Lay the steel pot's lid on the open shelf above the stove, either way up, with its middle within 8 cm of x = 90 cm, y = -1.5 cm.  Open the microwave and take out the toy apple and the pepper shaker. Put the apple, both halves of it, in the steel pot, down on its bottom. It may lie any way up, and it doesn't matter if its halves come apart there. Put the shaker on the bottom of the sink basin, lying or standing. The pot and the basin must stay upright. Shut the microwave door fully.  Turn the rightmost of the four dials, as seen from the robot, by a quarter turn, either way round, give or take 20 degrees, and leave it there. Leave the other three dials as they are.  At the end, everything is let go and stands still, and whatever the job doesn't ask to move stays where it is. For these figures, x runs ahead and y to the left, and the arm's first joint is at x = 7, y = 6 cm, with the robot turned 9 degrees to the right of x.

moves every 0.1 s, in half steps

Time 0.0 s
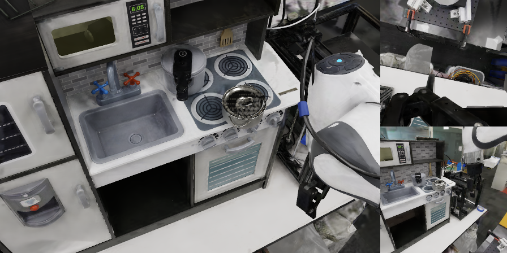C553 R571692344515597481422500437088e634624264

R491500529503490510500
R483500559505478519500
R485500560505478519500
R483500575506474523500
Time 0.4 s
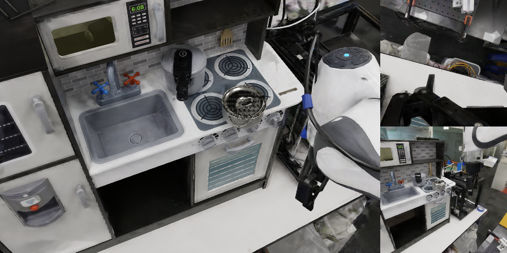C553 R569692349510598485426497432088e634623265

R480500584507472527500
R480500572506476521500
R479498574504474524500
R473496582507468527500
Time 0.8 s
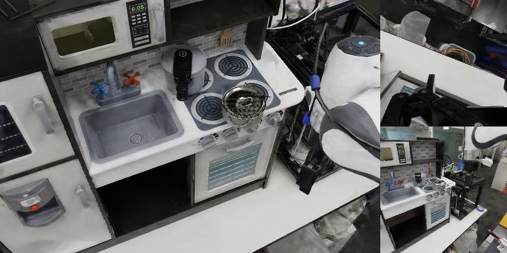C553 R567693361499599490437492423088e634622269

R474494570504474524500
R469492575505472526500
R465490582504470530500
R465488570504474524500
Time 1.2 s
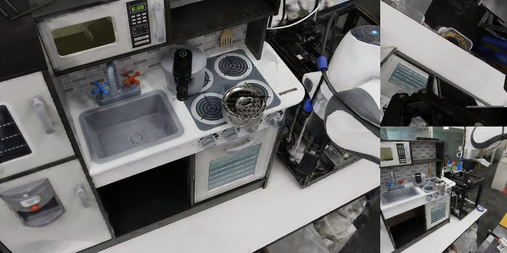C553 R565693371489599493450489414088e634621273

R466488578503474526500
R461488585506470529500
R466488572505474526500
R469490581505474526500
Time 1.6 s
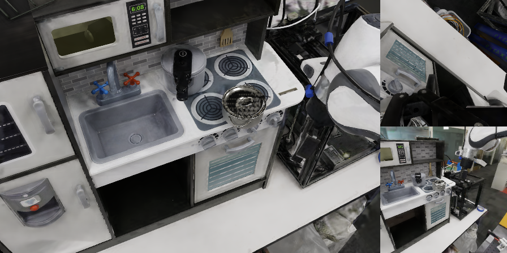C553 R562693381478597494463486408088e633620279

R464490587506470529500
R467488576505476526500
R467490584505474526500
R465488591507470527500
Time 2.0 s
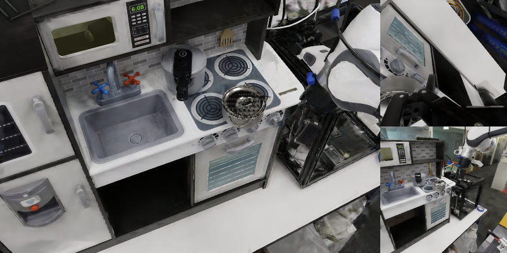C553 R560693390468595494475485404088e631619285

R467488577506474523500
R468490588509474525500
R466490594510472528500
R470490581509476525500
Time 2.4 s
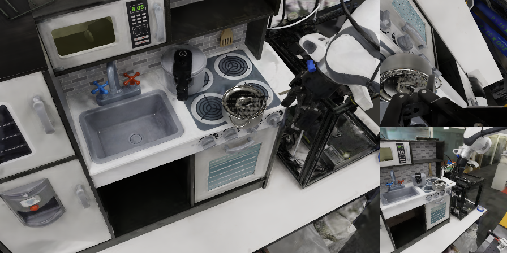C553 R556693401456589492492487401088e626618295

R471490589509474525500
R468490594509470526500
R470488579506474521500
R472490580506474521500
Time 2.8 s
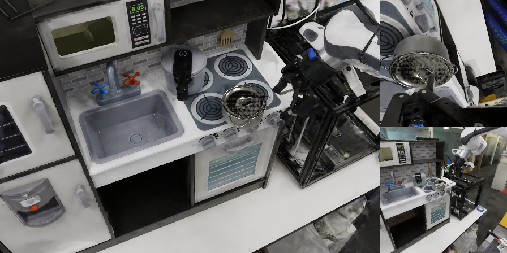C553 R553693411447584490504491401088e621619303

R474488578506474521500
R475488573506474521500
R484488561504480515500
R486490556504484513500
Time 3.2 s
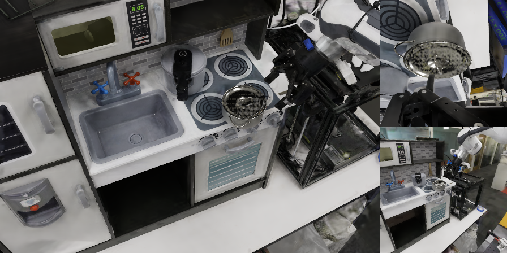C553 R550693420441579485517494402088e614621313

R489488549504486513500
R489486544504486513500
R493486541503486512500
R494488539503488512500
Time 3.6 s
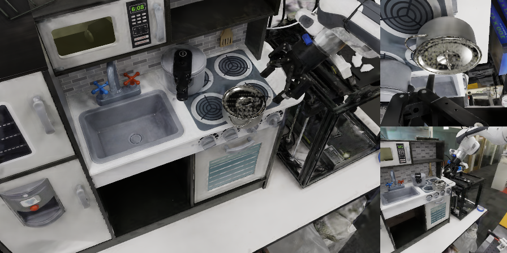C553 R549692424438576483523497403088e610623318

R494488537503490510500
R495490535503490510500
R494488533503490510500
R495488528503492510500
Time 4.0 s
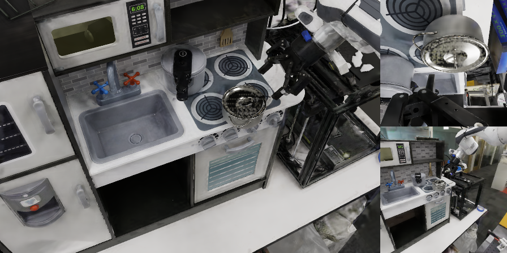C553 R548692427436575482526499403088e608625322

R496488524502494508500
R498490517502494506500
R497488513502496506500
R499488513502496506500
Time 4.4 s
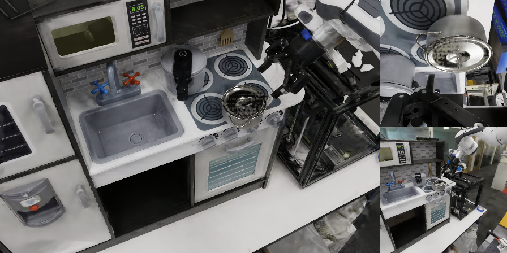C553 R548693428436574481527499404088e608626323

R499488513
R501490510
R500496508
R499500504
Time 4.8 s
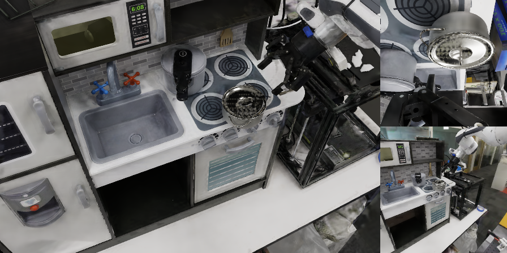C553 R548691430434573481528501404088e607626324

hold
hold
hold
hold
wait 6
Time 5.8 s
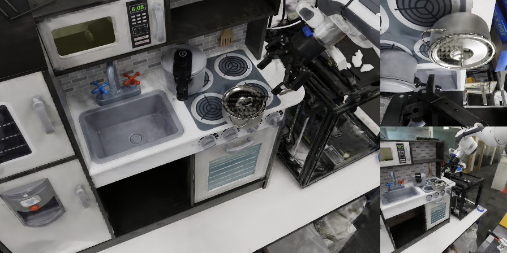C553 R548691430434573481529501404088e607627325

R481514493500500500460
R465530487500500500460
R450548483500500500460
R439562482499502498460
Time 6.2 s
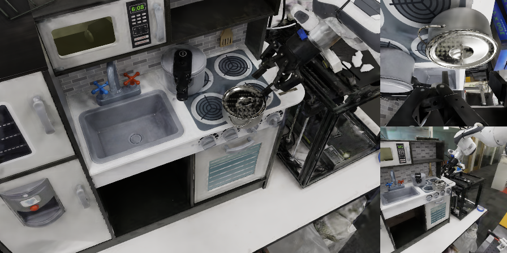C553 R544693428434572480530500405052e606627325

R442566485501504498476
R449560487502504499484
R462550490
R471540491
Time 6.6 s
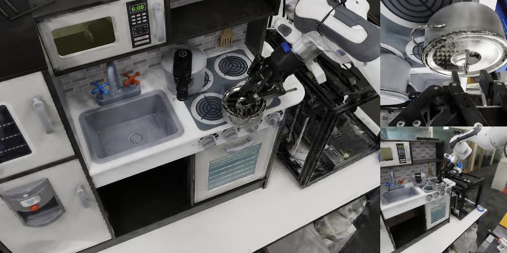C553 R536701426434573479529499404032e604627325

R482528497
R489520499
R494514500
R494514500
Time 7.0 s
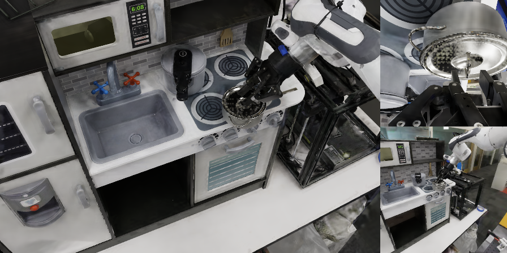C553 R535702426434572479529499404032e603627325

R494514500502502499468
R495512497502502499468
R497506497502500499469
R499502498500500500484
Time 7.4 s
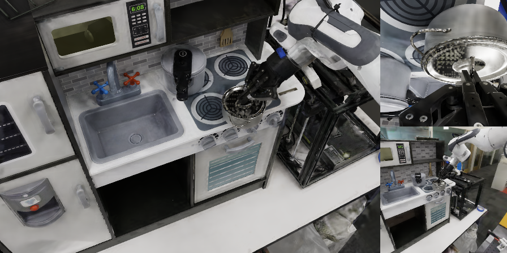C553 R534704426434573481528500404005e603627325

R501498498500500500495
R501498498500500500495
R501498498500500500495
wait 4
R501488498
R503478497
R503462495
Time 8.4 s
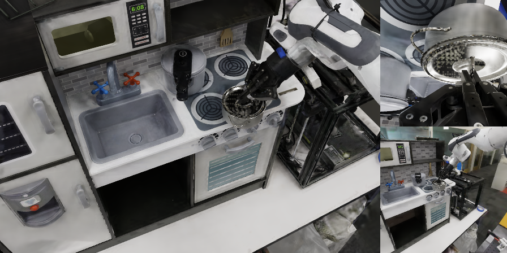C553 R534703426434573481528501404005e603627324

R505448495
R506430490
R509418487
R509434487496500495495
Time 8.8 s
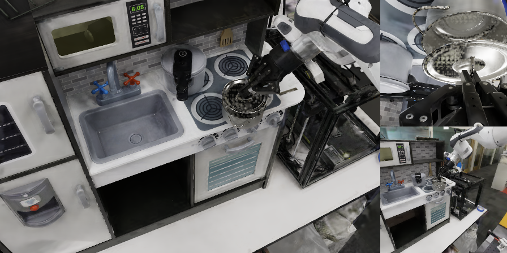C553 R534697426432571482528503404005e605626322

R508456492496500493495
R507478496496500493495
R506492498494498493495
R506496498493498491495
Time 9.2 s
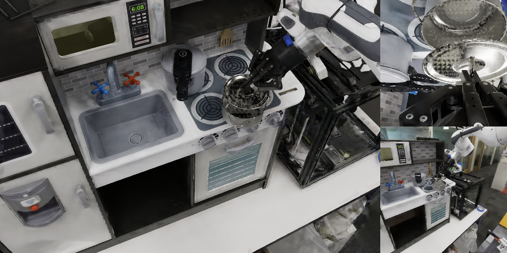C553 R534692424432571483528503404005e607625320

R506496498493498491495
R505496503496500493495
R502496508
R502500508
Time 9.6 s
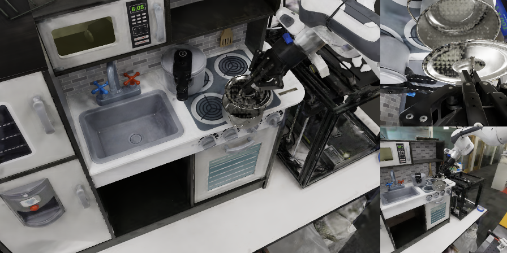C553 R535691424434573481528501404005e607625320

R500504508
R500506508
R502506506
R501504504
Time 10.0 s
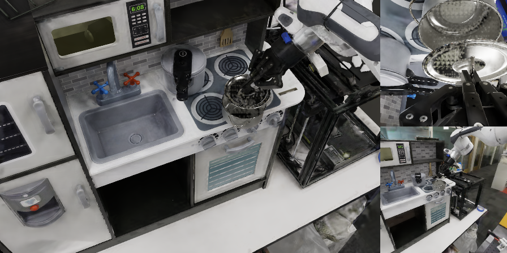C553 R535691425435573481528500404005e606625321

hold
hold
R499496498
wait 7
R501482498501516502495
R501466498501530504495
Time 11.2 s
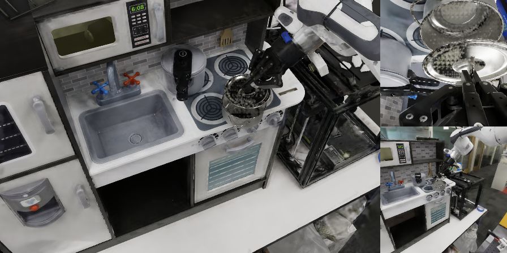C553 R535691425435573481527500404005e606625322

R503452495502546506495
R502446483502552506496
R503446472502554506495
R506450467502554506495
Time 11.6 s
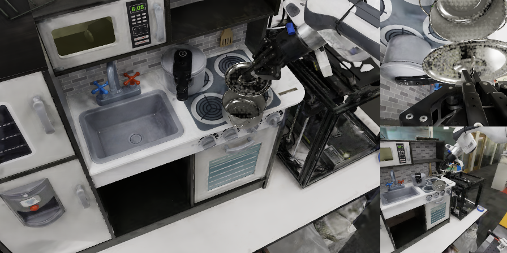C553 R535682428431572500501501400005e612622313

R508452469501556504495
R509452471501556504496
R508450475501554504495
R507446479504554505496
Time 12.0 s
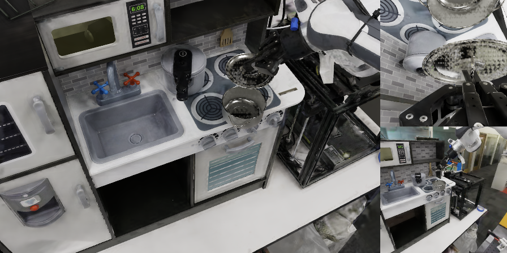C553 R535673427433571520472501404005e618619302

R506444484504554505495
R506444486504554505495
R504448501502552506495
R502452516502550506495
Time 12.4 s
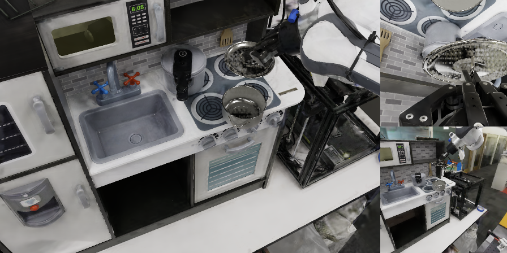C553 R533663428439570538448501415005e622618296

R498466544503544503495
R492476569503540503495
R487484574503532503495
R479488591502528501495
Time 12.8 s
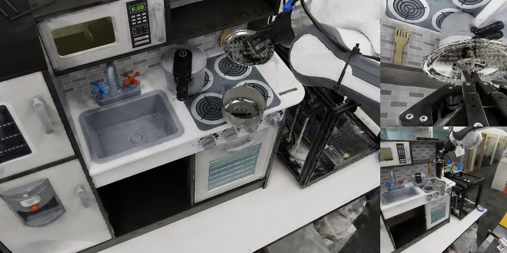C553 R533659433446569549433500426005e619618297

R471492606504524501496
R465492615504524501496
R470494593504518501495
R466498594504516501495
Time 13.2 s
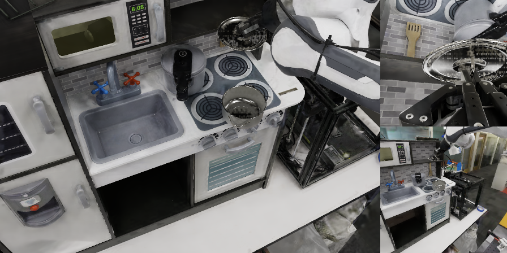C553 R530658446452569554425499433005e613620305

R465496597504514501496
R463494599505514503495
R458500603504512501495
R457504601504508501496
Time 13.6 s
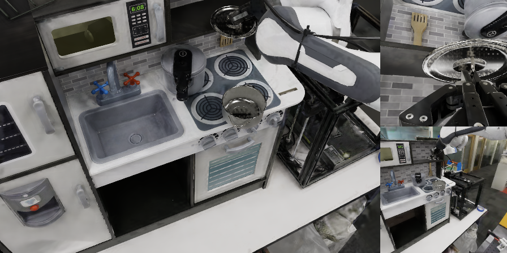C553 R526658457454568557422499438005e606623315

R459508592504506499496
R468504571
R472506557
R476504548
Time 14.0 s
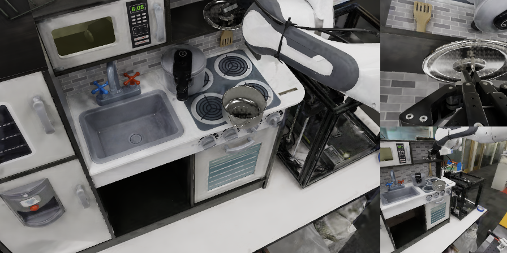C553 R522660467455568558421500439005e601627323

R478506541
R479506537
R480506533
R480504526
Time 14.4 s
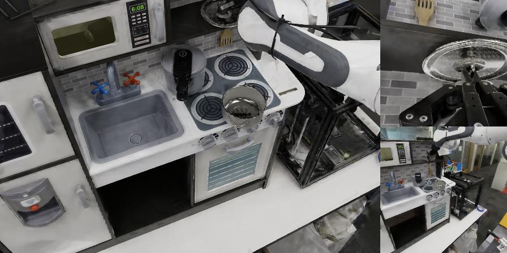C553 R521662470456568558421500439005e599629326

R481506522
R483508519
R484512517
R486510516
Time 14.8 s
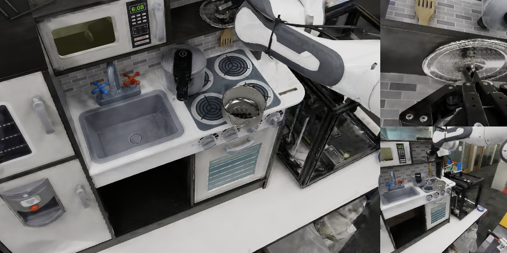C553 R520664472456569558420500439005e598631328

R485504514
R487500512
R486496510
R486496508
R486496508
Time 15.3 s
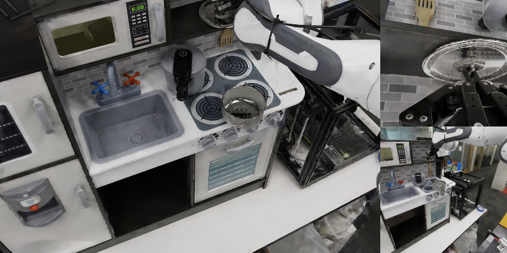C553 R520664473456569558421500439005e598631329

R488498508
R492500508
R495500505
R497498505
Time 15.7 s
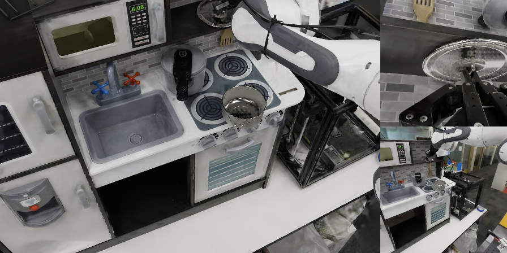C553 R519664474456568558420500439005e597632330

hold
hold
hold
hold
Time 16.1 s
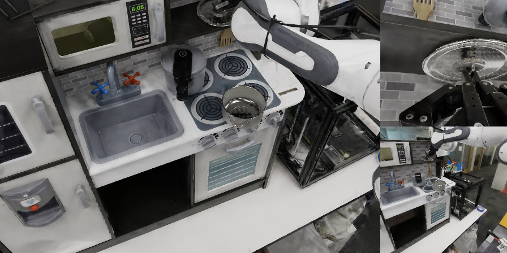C553 R518664474456568559420500440005e597632330

hold
hold
R499500498500500500522
R501500498500500500522
R501500498500500500522
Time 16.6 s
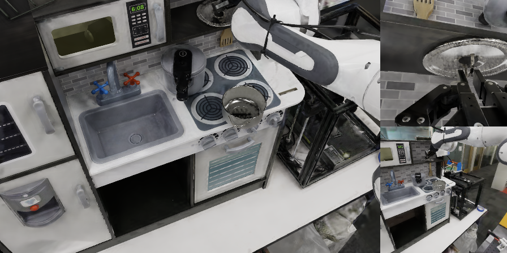C553 R518664474456568559420501440021e597632330

R501502496500498500511
R501502496
R501502496
R501502496
R501502496
R501502496
